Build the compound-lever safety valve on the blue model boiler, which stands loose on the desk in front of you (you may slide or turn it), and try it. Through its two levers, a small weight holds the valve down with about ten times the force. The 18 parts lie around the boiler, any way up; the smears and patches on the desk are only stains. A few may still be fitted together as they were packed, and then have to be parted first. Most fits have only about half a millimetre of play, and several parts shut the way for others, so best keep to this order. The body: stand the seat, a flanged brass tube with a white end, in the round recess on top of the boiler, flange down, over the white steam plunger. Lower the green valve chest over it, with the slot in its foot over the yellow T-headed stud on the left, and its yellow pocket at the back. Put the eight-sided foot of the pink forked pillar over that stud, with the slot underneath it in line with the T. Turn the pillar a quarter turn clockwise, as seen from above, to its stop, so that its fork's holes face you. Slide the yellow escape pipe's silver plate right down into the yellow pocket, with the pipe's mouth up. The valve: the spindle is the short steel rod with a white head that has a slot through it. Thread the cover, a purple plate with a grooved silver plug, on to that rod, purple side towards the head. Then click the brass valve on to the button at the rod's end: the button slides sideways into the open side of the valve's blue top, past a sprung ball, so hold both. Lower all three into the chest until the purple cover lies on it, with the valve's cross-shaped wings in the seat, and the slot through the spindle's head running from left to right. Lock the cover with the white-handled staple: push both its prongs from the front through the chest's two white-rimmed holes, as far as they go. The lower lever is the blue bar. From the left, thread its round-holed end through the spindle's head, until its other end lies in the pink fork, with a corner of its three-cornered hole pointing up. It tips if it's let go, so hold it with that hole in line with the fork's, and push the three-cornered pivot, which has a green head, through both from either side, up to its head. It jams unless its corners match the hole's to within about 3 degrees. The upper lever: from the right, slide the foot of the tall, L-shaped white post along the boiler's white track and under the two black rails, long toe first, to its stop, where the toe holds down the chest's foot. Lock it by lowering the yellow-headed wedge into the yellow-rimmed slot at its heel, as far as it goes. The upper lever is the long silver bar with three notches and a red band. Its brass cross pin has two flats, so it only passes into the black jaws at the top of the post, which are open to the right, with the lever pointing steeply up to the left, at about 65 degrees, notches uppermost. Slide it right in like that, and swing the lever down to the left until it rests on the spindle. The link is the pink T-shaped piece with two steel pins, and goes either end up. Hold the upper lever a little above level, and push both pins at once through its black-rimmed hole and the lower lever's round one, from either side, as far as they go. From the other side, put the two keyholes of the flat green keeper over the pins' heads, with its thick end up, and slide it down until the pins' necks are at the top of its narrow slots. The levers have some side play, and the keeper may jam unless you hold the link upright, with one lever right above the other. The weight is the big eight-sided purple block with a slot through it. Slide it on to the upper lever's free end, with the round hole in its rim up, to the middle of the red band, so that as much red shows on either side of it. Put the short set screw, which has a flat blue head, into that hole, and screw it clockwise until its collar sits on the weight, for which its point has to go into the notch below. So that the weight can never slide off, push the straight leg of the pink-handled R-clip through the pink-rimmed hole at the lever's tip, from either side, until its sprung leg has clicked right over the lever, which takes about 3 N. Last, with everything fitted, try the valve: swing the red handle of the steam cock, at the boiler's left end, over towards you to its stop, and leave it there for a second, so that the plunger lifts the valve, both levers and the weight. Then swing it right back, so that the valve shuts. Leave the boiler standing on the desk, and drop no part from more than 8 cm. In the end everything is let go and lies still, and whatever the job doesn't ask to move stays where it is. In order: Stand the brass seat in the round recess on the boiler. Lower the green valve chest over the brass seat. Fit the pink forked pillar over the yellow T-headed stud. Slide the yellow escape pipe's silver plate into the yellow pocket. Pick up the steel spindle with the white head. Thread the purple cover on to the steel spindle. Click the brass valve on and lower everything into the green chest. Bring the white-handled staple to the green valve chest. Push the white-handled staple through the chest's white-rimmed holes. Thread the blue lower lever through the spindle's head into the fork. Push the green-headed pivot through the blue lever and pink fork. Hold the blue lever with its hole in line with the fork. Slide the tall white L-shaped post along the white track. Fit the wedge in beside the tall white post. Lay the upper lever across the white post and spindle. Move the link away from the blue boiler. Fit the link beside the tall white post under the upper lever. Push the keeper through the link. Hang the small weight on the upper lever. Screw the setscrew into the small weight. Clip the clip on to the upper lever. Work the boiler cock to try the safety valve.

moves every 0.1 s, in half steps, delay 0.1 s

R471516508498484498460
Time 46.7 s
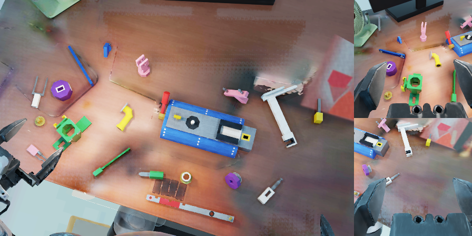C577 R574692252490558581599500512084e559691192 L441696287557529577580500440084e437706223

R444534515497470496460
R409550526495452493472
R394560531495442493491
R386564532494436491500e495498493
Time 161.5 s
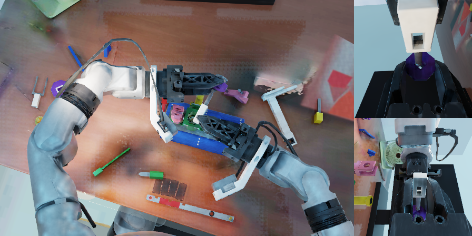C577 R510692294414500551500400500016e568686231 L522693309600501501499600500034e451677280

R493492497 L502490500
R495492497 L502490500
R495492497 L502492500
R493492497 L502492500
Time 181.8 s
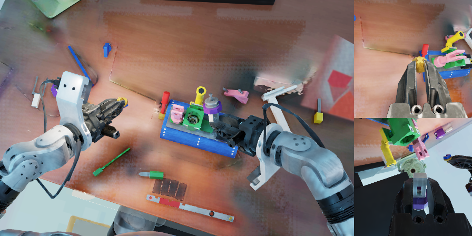C577 R518703295428554543432458440016e571673236 L474706305555555562583455466010e417679244

R507498507 L589468487486568478492
R507498507 L591470488485568474492e561512592
R507498507 L592466492489566474492e577512591
R507498507 L589468495489566476492
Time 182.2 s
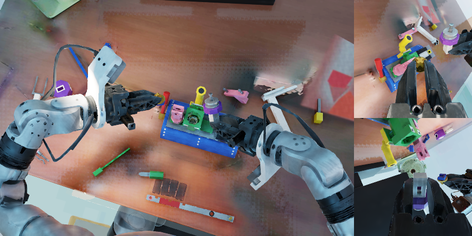C577 R518703295428554543432459439016e571672236 L495696304587542524547439436010e428684262

R507498505 L585464498491564477492
R507500505 L574468502492556479492
R505500503 L564474502495546483492
R505498503 L534490506496526491492
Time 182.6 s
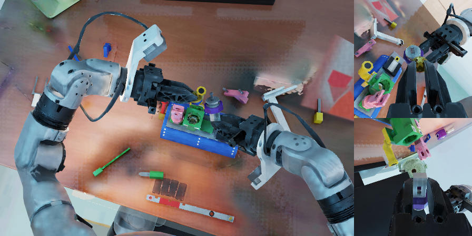C577 R519703295429555544431459440016e571672236 L511689303595528486510431428010e443681276

R503498504 L513492506501510494492
L501492504
R503498504 L506484501505502495492
L506484499506502497492
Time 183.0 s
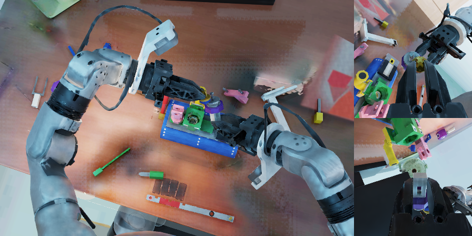C577 R519703295429555544431460440016e571672236 L514690303594526478504429430010e448679279

L504484501506502497492
L504482501505502495492
L504482501505502495492
L504482501505502495492
L504482501505502495492
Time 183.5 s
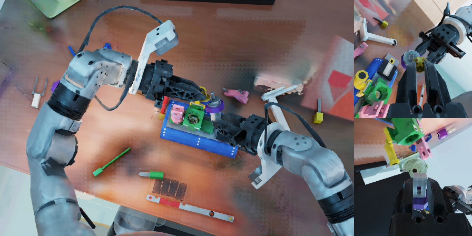C577 R519703295429555545431460440016e571672236 L514690303594526478503429430010e448679279

L504482501506502497492
L504482501506502497492
L504482501506502497492
L504480501505502495492
L506480501505502495492
L506480501505502495492
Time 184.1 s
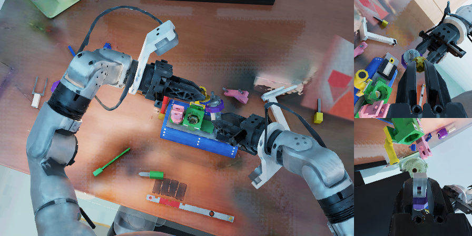C577 R519703295429555545431460440016e571672236 L514690303594526478503428430010e448679279

L504480501505500495492
L504480501507500495492
L506480501507502495492
L506478501505502495492
L504480501505502495492
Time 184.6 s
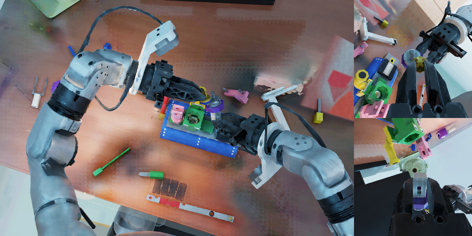C577 R519703295429555545431460440016e571672236 L514690303594526478504429430010e448679279

L504480501505502495492
L504480501505502495492
L504480501505502495492
L504480501506502497492
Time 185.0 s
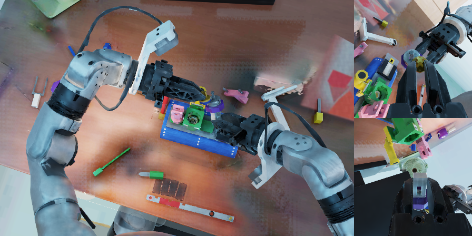C577 R519703295429555545431460440016e571672236 L514690303594526478503428430010e448679279

L507484505507502495492
L507488507507502495492
L508490509507502495492
L507490507507502495492
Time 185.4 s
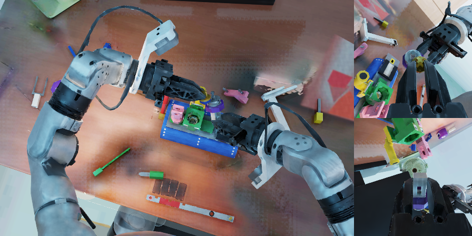C577 R519703295429555545431460440016e571672236 L514691303594526478503429430010e448679279

L510486508507502495492
L512486508507502495492
L509484506505502495492
L507482503507502495492
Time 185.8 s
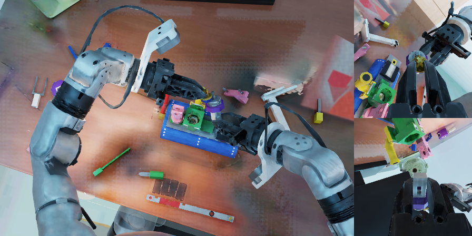C577 R519703296429555545431460440016e571672236 L514692304594525478502429430010e449679279

L507482503507502497492
L507482503507502497492
L507482503507502497492
L507482503506502497492
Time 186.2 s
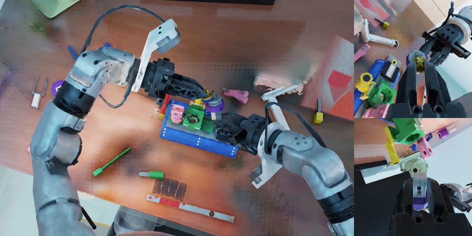C577 R519703296430555545431460440016e571672236 L514692305594525478502429430010e450679279

L507482503506502497492
L506482501506500497492
L506482501507500497492
L506480501507502495492
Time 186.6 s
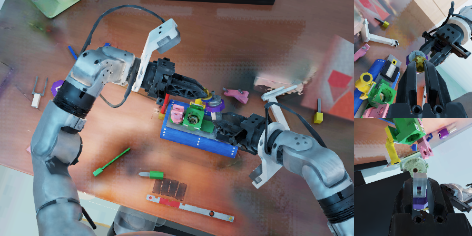C577 R519703296430555545430461440016e571672236 L515692305594525478502429430010e450679279

L504480501505502495492
L504482501505502495492
L505484503506502497492
L505482503505502495492
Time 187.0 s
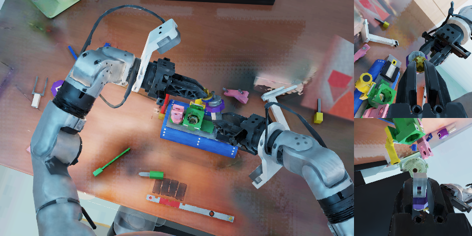C577 R519703296430555545431460440016e571672236 L515692304594525477502429430010e450679279

L505482503506500497492
L507482503507500497492
L506482501507502495492
L506480501505502495492
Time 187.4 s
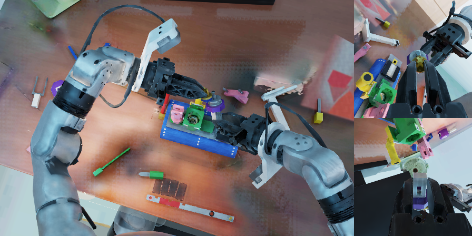C577 R519703296430555545430461440016e571672236 L514692305594526478503429430010e450679279

L506480501505502495492
L506482501505502495492
L506482501505502495492
L506480501505502495492
L506480501505502495492
L506482501505502495492
L506482501505502495492
L506478499507502495492
L504474497509502494492
L504474497509502494492
L504476497507502493492
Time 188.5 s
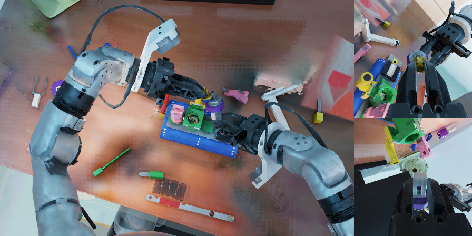C577 R519703295429555545431460440016e571672236 L514691304594526478502430429010e449679279

L504478499505502493492
L504478501505502493492
R504502501 L504478501505502495492
R504502501 L504480501505500495492
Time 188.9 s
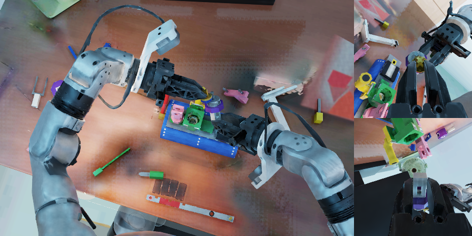C577 R519702295429554545431460439016e571672236 L514691304594525477502430429010e449679279

L506480501505502495492
L506478501505502495492
L504478501505502495492
L504480501505502495492
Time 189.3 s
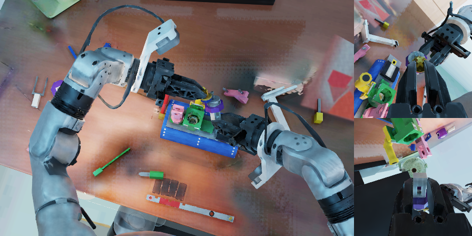C577 R519702295429554545431460439016e571672236 L514691304594525478502430429010e449679279

L504480501505502495492
L506480501505502495492
L506480501505502495492
L504480501505502495492
L504480501505502495492
L506480501505502495492
L506480501507502495492
L506480501507502495492
L506480501507502495492
L506480501506502497492
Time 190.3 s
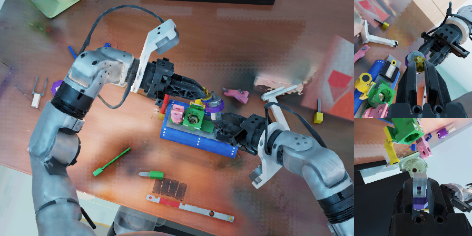C577 R519703295429555545431460440016e571672236 L514691304594525478502430429010e449679279

L506480501506502497492
L504484501
L504488499
L504488499
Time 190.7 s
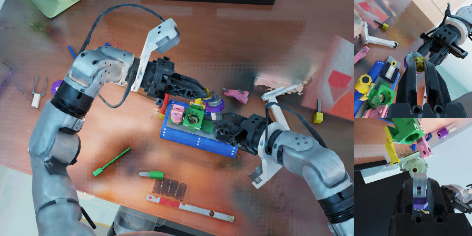C577 R519703296429555545431460440016e571672236 L514690304594525478501430428010e449679279

L504486499
L507486503
L509488504
L509488504
L507490505
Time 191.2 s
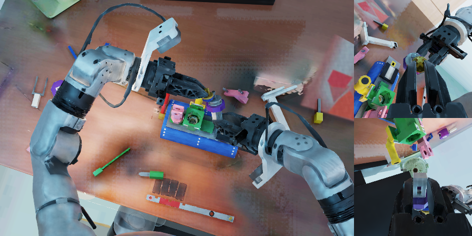C577 R520703296430555545431461440016e571672236 L515690304594524477501430429010e450679279

R495498497 L507488503506500497492
R496498499 L507488503506500497492
R496498499 L507488503506500497492
R495498497 L505488503
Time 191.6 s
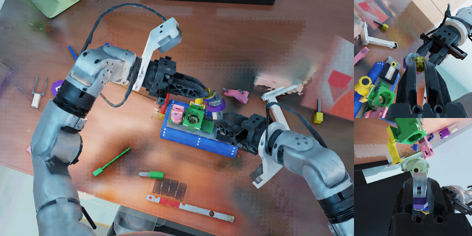C577 R520703296430555546430461440016e571672236 L515690304594525477501430428010e450679279

R495498497 L505488503
R495498497 L505488503
R495498497 L505488503
R495498497 L505488503
R495498497 L504490501
R495498497 L502492502
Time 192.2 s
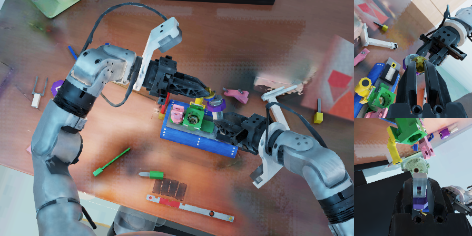C577 R520703296430555546430461440016e571672236 L515690305594524477500431428010e450678280

R495498497 L502494502
L502494498
R503500504 L502496498
R503500504 L500496498
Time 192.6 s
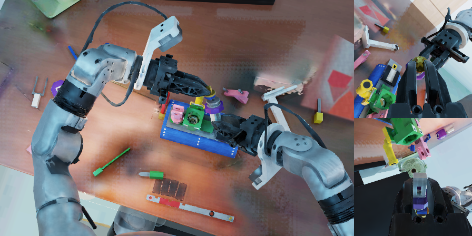C577 R519703295429555544432460439016e571672236 L516689305595524478501432427010e450678280

R503500504 L500496498
R503500504 L500496498
L500496498
L500496498
L500496498
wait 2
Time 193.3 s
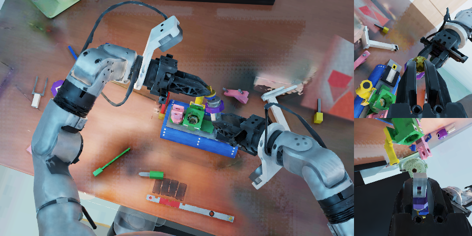C577 R519703295429555545431460440016e571672236 L516689305595524478500432427010e450678280

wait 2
L500500498
L497502496
hold
L498506500
L500506500
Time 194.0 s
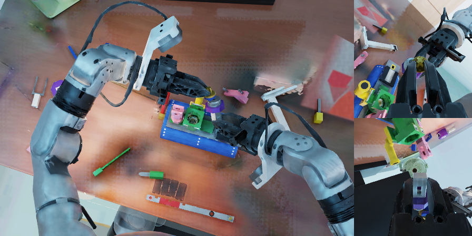C577 R519703295429555545431460440016e571672236 L516688304595523477499432427010e450678280

L498506500
L498506502
L498506500
L498506500
L500506500
L500506500
L500506500
L500506500
L500506500
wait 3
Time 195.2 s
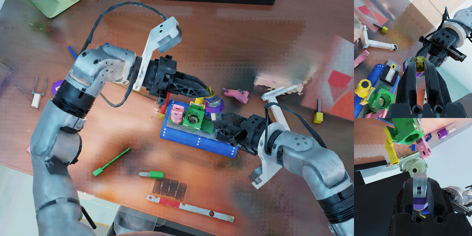C577 R519703295429555545431460440016e571672236 L515689305595524478500432427010e450678279

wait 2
L503500504
L505502505
L505504507
L505504507
L505504507
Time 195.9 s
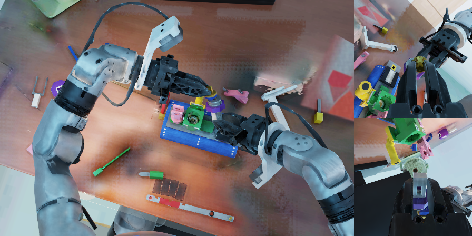C577 R519703296430555545431460440016e571672236 L516689305595523478500431427010e451678280

L507504507
L509504506
L509504506
L509504506
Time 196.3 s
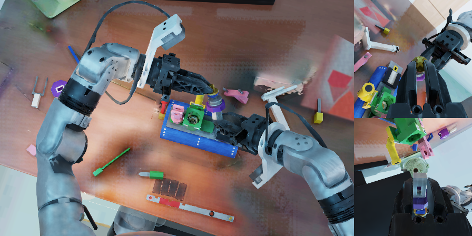C577 R520703296430555545430461440016e571672236 L517690306595523478500431428010e452678280

L509502506
L507502505
R496500499 L505502503
R495500497
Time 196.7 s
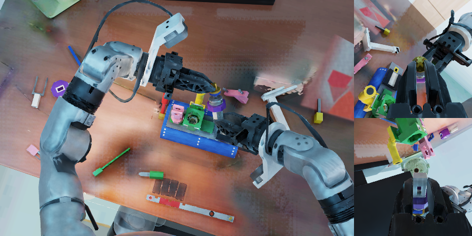C577 R520703296430555546430461440016e571672236 L518690307595522478499431428010e454678281

R495500497
R495500497
R495500497
R495498497
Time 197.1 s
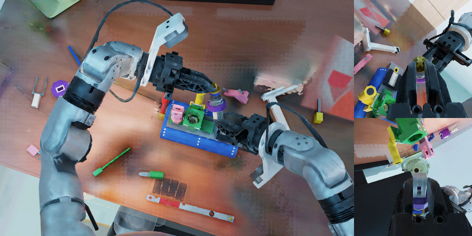C577 R520703296431555546430461440016e571672236 L518691307595523477499431428010e454678281

R495498497
R495498497
R495500497
R495498497 L500500500500500500521
R495498497 L500498500500500500521
L500500500500500500515
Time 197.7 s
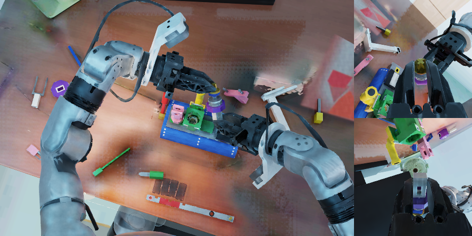C577 R519703295429555544431460439016e571672236 L519691307595523478500432427021e454678281

R507504507
R507504507
R507502505
R507502505
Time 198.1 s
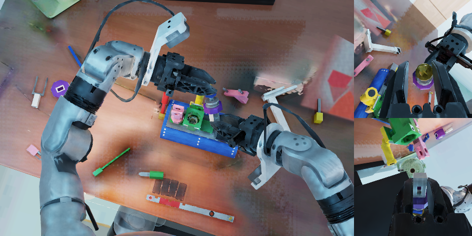C577 R518702295428554544432460438016e571672236 L519691307595523478500432427029e454678281

R507502505
R507502505
R507502505
R507502505
R507502505
R507502505
R507502505
R507502503
R504502501
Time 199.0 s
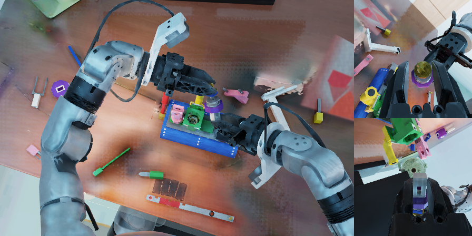C577 R519702295429554544432460439016e571672236 L519691307595523478500432427029e454678281

hold
hold
R500494500485506509490 L476496505
R496486501469510516490 L453492511
R492478502450516526490 L428502487516490499500
